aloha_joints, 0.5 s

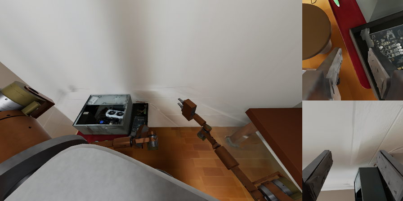R joints 135 -95 -118 -48 137 14 -29, 704 41 276, 64 76 -10, -4 -10 -99, 44. L joints 70 105 -43 -83 14 125 -148, 339 295 133, 1 59 -81, 100 2 2, 24. Base. Head 23 49. Camera 114 22 919, 60 28 -75, 38 -92 -4
[1.215, 1.836, -0.757, -1.447, 0.237, 2.181, -2.580, 0.29, 2.348, -1.667, -2.063, -0.833, 2.393, 0.249, -0.503, 0.52, 0.000, 0.000, 0.000, 0.398, 0.851]

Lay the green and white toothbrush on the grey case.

[1.304, 1.722, -0.593, -1.599, 0.292, 2.136, -2.472, 0.29, 2.348, -1.667, -2.063, -0.833, 2.393, 0.249, -0.503, 0.52, 0.000, 0.000, -0.001, 0.398, 0.851]
